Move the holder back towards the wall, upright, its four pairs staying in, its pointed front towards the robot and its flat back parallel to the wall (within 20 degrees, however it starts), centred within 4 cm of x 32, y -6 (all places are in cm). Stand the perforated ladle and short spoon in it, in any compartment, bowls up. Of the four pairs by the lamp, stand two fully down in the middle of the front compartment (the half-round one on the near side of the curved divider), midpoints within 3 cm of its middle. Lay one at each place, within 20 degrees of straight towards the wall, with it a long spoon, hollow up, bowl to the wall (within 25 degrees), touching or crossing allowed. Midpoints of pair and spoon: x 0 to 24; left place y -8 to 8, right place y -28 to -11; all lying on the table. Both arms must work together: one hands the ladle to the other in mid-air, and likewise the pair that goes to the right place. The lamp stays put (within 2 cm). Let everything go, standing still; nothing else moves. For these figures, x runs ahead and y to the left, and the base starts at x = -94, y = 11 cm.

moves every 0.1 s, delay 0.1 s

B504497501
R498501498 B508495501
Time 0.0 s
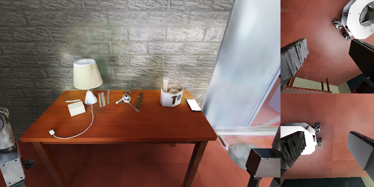C531 R614640311502598482600498498072e637614282 L388641311499597476571483431072e367616285 E500530

R498501498 B512492502
R499501498 B515490502
R498501498 B516490502
R498501498 B516490502
B516490502
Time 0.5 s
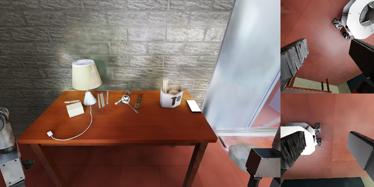C531 R616640313502598482600498498072e639615282 L391641312499597476571483432072e369617285 E500530

B516490502
B516490502
B516490503
B516489503
B516489502
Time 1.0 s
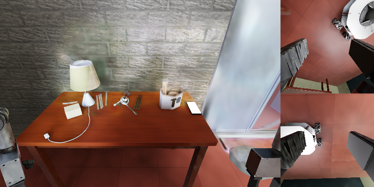C531 R614639313502598482600498498072e637613283 L389640314499597476571483431072e367615288 E500530

B516489502
B516490502
B516490502
B516490502
B516490503
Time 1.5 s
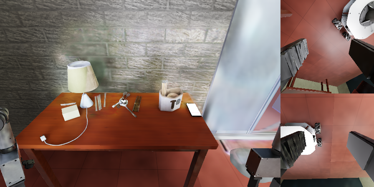C530 R616639313502598482600498498072e639613282 L391640314499597476570483431072e369615287 E500530

B516490503
B516490502
B516490502
B516490502
B516490502
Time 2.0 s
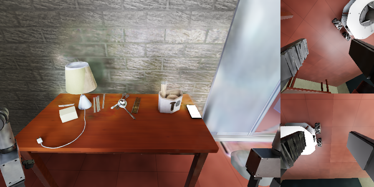C530 R613644312502598482600498498072e636619281 L388645313499597476570483431072e366621286 E500530

B516490502
B516490503
B516490503
B516489502
B516489502
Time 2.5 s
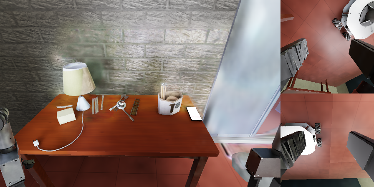C530 R613642313502598482600498497072e636616283 L388642315499597476570483431072e366618288 E500530

B516489502
B516490502
B516490503
B516490502
B516490502
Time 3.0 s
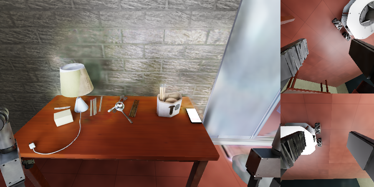C531 R616642315502598482600498498072e639616285 L391643316499597476571483431072e369618289 E500530

B516490503
B516490503
B516490502
B516490502
B516490502
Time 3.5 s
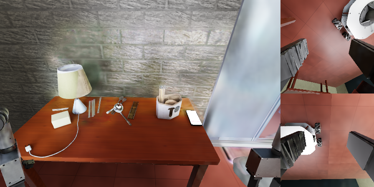C531 R614642312502598482600498498072e637616282 L389642313499597476571483431072e367618286 E500530

B516490502
B516489502
B516489503
B516489503
B516490502
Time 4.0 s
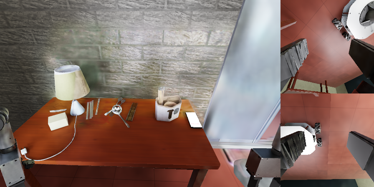C531 R616640312502598482600498498072e638614282 L390641313499597476571483431072e368616287 E500530

B516490502
B516490502
B516490502
B516490503
B516490503
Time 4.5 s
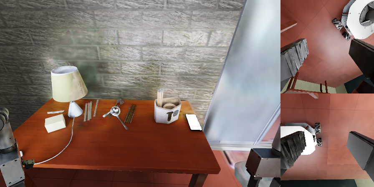C531 R614641310501598482600498496072e636615279 L389642315499597476569483430072e366617289 E500530

B516490503
B516490502
B516490502
B516489502
B516489502
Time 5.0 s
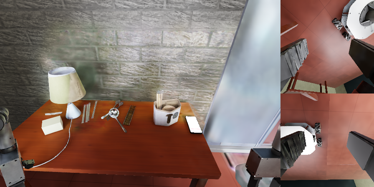C531 R614642314502598482600498499072e637616284 L389643313499597476571483432072e367618287 E500530

B516489502
B516490502
B516490503
B516490502
B516490502
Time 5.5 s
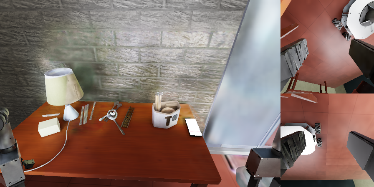C531 R614637312502598482600498499072e638611282 L389638310499597476571483432072e367613284 E500530

B516490502
B516490502
B516490503
B516490503
B516489502
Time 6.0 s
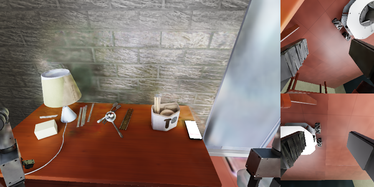C530 R615639315502598482600498499072e639614285 L390640313499597476572483432072e369616286 E500530

B516489502
B516489502
B516490502
B516490502
B516490503
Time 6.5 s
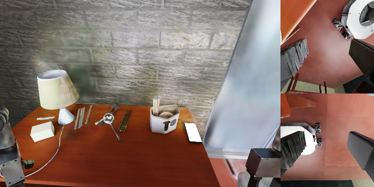C530 R616638314502598482600498498072e639612284 L391639315499597476571483431072e369614289 E500530

B516490503
B516490502
B516490502
B516490502
B516490502
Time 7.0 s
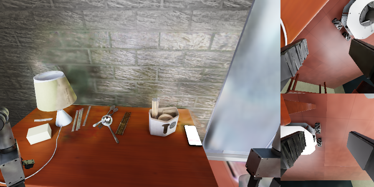C531 R615641313502598482600498498072e638615283 L389642314499597476571483431072e367618287 E500530

B516489503
B516489503
B516489502
B516490502
B516490502
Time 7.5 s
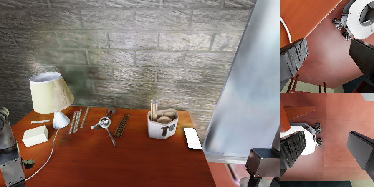C531 R613639312502598482600498498072e636614281 L388640313499597476570483431072e366616287 E500530

B516490502
B516490503
B516490502
B516490502
B516490503
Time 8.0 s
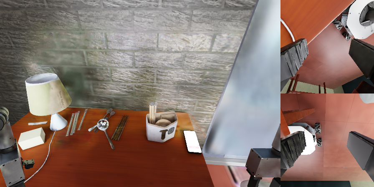C531 R615640313502598482600498498072e638614283 L390641314499597476571483431072e368616287 E500530

B516489502
B516489502
B516489502
B516490503
B516490503
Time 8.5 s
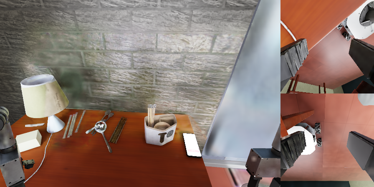C531 R614639312502598482600498498072e637614281 L389640313499597476570483431072e366616287 E500530

B516490502
B516490502
B516490502
B516490502
B516490502
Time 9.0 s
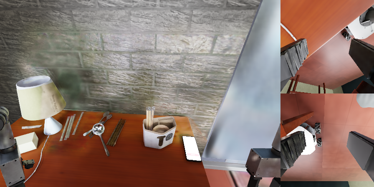C531 R614639314502598482600498498072e637613284 L389640314499597476571483431072e367615287 E500530

B516490503
B516489503
B516489502
B511492502
B507495501
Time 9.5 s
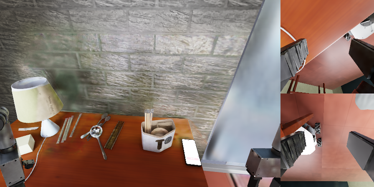C531 R615641309502598482600498497072e637615278 L390642311499597476570483431072e367617284 E500530

hold
hold
hold
hold
E530588
E530588
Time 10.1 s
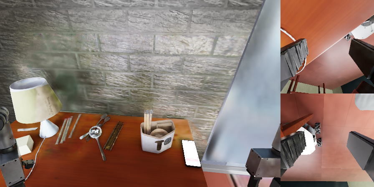C530 R614638312502598482600498498072e637612282 L389639313499597476571483431072e367614286 E501534

E510541
E501507
hold
hold
R500500500500500500470 L500500500500500500460
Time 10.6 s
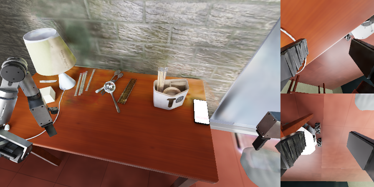C548 R620637296500598482599498487072e639611263 L396638320497597476563483424072e371613296 E506548

R500500500500500500470 L500500500500500500460
R500500500500500500492 L500500500500500500486
hold
hold
hold
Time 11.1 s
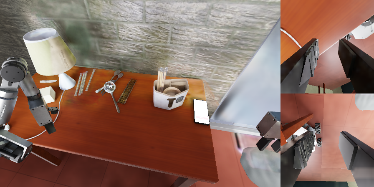C548 R620637296500598482599498487042e641610262 L396638320497597476563483424033e371613296 E506548

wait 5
R504501501e504499498
R512501501502503499500e513495491
R524501502504507498500e526490482
R534499502506510497500e536482474
R540494502508511497500e543474468
R543488502509511497500e547464465
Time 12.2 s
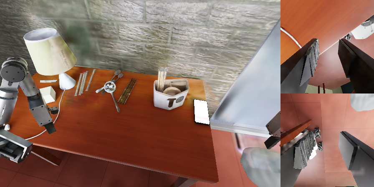C548 R633636297500600491597497474042e654601253 L396637320497597476563483424033e371613296 E506548

R543481503509512496500e548452465
R536473505509511497500e545442468
R524467508509509498500e539433474
R510464510508507500500e531427482
R495465511506505502500e522425491
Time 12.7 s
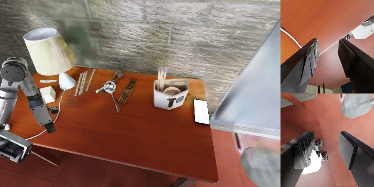C548 R646618303501599512589504455042e675568239 L396637320497597476563483424033e371613296 E506548

R481468512503504503500e513427503
R469475509500503505500e505433511
R462481508499502506500e499442516
R460487505498502506500e495452519
R464492502497501506500e493463519
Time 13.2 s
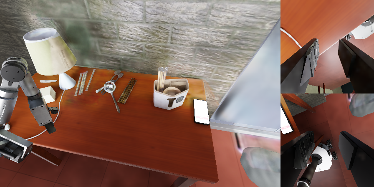C548 R629607309491599514585515450042e679540242 L396637320497597476563483424033e371613296 E506548

R472497500496501505500e493475516
R483500498497501503500e495486511
R495501499e498495504
hold
hold
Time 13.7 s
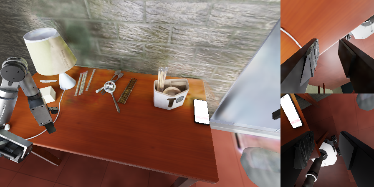C548 R621606309487599511584517449042e676530247 L396637320497597476563483424033e371613296 E506548

hold
hold
R502499504501500498500e498496504
R508497515503498492500e494488513
R513494529507496486500e489480525
R512492543510494481500e482476536
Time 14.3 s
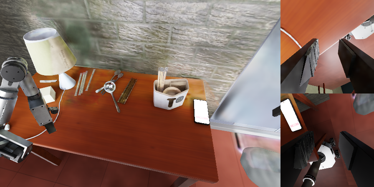C548 R624605315498599516587510452042e673526255 L396637320497597476563483424033e371613296 E506548

R503490555512490479500e474476548
R486492562513486480500e467482557
R464496567514484483500e459493564
R441503565514482487500e454507566
R422513555513480493500e451520563
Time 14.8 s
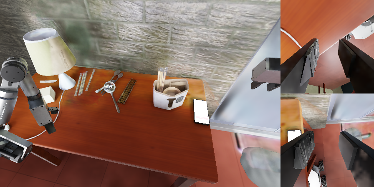C548 R611600351522586545596488476042e655521282 L396638320497597476563483424033e371613296 E506548

R408521542511481499500e450532556
R405525527509484503500e452541547
R409525515507486507500e457545536
R422523505504489508500e465542525
R443518499502494507500e473534516
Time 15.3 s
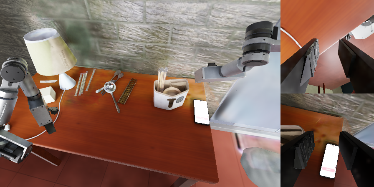C548 R564611366501577564600496503042e634537305 L396638320497597476563483424033e371613296 E506548

R467511498501497504500e484521508
R488505499e494508503
R498501500
hold
hold
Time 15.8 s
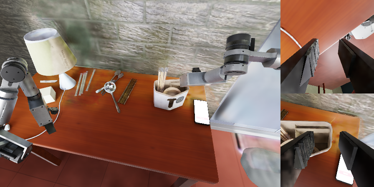C548 R555614366496576565600500506042e628546309 L396638320497597476563483424033e371613296 E506548

hold
R502509505e501505500
R506525514500502501500e500514500
R508529514e499516500
R505515506e499508500
R501503500
hold
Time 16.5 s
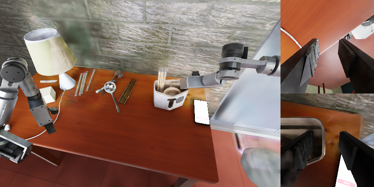C548 R558622370498576564600500503042e628549308 L396638320497597476563483424033e371613296 E506548

hold
hold
R500501500500501500460
R500500500500501500460
R499500500500500500485
R500501500500500500495
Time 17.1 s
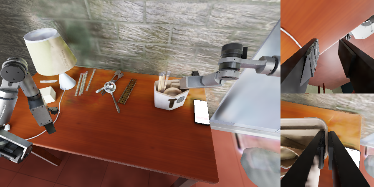C548 R558622370498576564600501503005e628549309 L396638320497597476563483424033e371613296 E506548

R500500500500500500495
R500500501500500500495
hold
hold
R500494500
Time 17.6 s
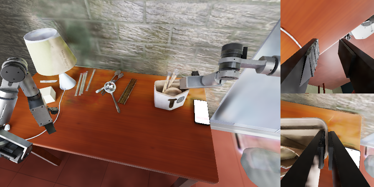C548 R558622370498577564600500503005e628549309 L396638320497597476563483424033e371613296 E506548

R500488500
R499486500
R499485501
R499490501
R499496501
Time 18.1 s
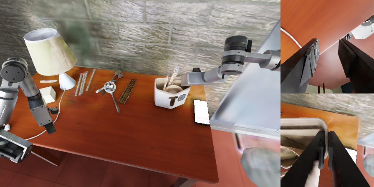C548 R558616370498577564600500503005e628547308 L396638320497597476563483424033e371613296 E506548

hold
hold
hold
hold
hold
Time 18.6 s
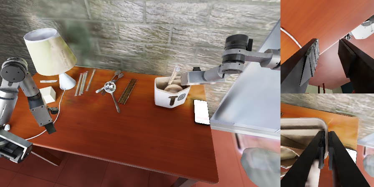C548 R558616370498577564600500503005e627547309 L396638320497597476563483424033e371613296 E506548

R497497506501500499495e495503502
R489491521502502499495e484513506
R484488534503504499495e473523508
R484492536501505498495e467530508
R491502528497507498495e465532505
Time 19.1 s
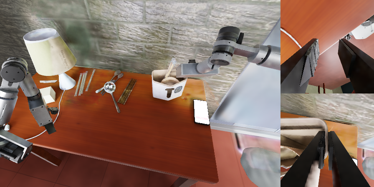C548 R553612385505575566600496497005e619555311 L396638320497597476563483424033e371613296 E506548

R495509518495507499495e470527502
R498510508496504499495e481517501
R499505502e493507500
hold
hold
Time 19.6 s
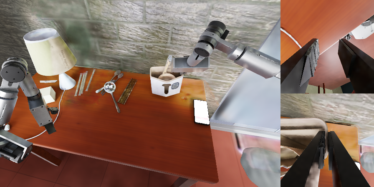C548 R553614388510578562599495491005e608563312 L396638320497597476563483424033e371613296 E506548

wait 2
R497496506501501501495e495501501
R490487522504502503495e485504501
R484478538507504505495e472507501
R484477545507507506495e461509500
R487486542504508505495e454510498
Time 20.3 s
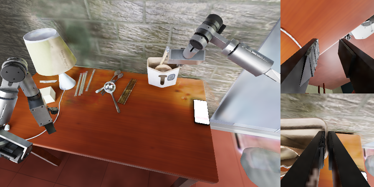C548 R548605406510572569599502483005e596566312 L396638320497597476563483424033e371613296 E506548

R492502532501508503495e452509495
R494519519497506501495e455508492
R493530506494504499495e460505491
R494532497493502498495e469503492
R493521495495500499495e482502495
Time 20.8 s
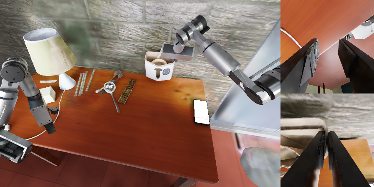C548 R546615413516576563597500475005e579569310 L396638320497597476563483424033e371613296 E506548

R496508497e493500498
hold
hold
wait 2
R500505500e499501499
R500514500e499505498
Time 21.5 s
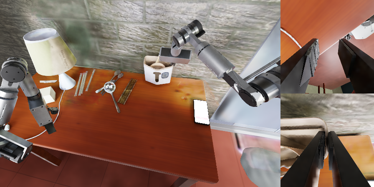C548 R545618412516577562597500475005e575569308 L396638320497597476563483424033e371613296 E506548

R500516500e499505498
R500509500e499502499
hold
hold
hold
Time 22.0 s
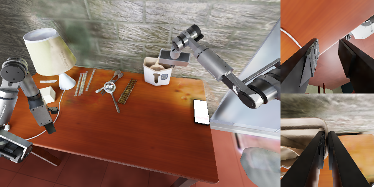C548 R545621412516576563597501475005e575570308 L396638320497597476563483424033e371613296 E506548

hold
R500500499500500499540
R500500500500500500540
R499500500500500500523
R500500500500500500505
hold
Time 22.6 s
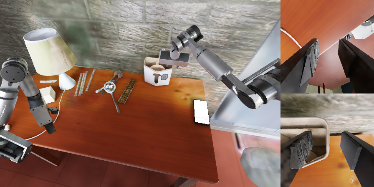C548 R544622412516576563597500475049e575571308 L396638320497597476563483424033e371613296 E506548

hold
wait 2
R499495497
R499490494
R497489493
R498489493
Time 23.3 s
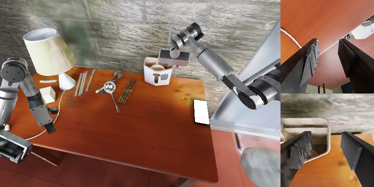C548 R543618409516576563597500475049e576571308 L396638320497597476563483424033e371613296 E506548

R498489493
R498489494
R498490495
R499495498
hold
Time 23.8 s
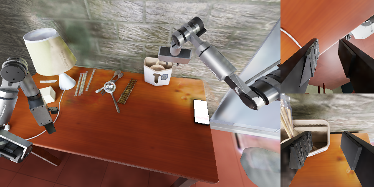C548 R542613407516576563597500475049e577572308 L396638320497597476563483424033e371613296 E506548

hold
hold
L503501501500500498500e500501499
L511504506501500494500e502502499
L521507513502501489500e504503498
L530508520504501484500e507505497
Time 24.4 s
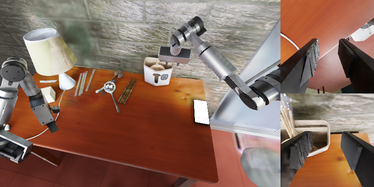C548 R542613407516576563597500475049e577572308 L403640325509597479560478423033e373614295 E506548

L537508527506500481500e509506496
L541507534508500478500e510507496
L541505541510500477500e512508495
L538503548512499477500e513508495
L533501553515497477500e514508493
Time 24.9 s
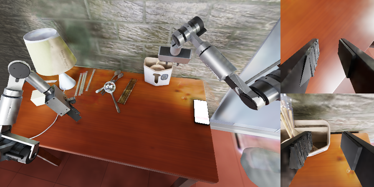C548 R542613407516576563597501475049e577572308 L425642347550587498548470417033e379618292 E506548

L526500556517495480500e514509492
L518500558518494483500e515508492
L510502557519493485500e515508492
L502504553518491488500e514507491
L495506547516490491500e514506493
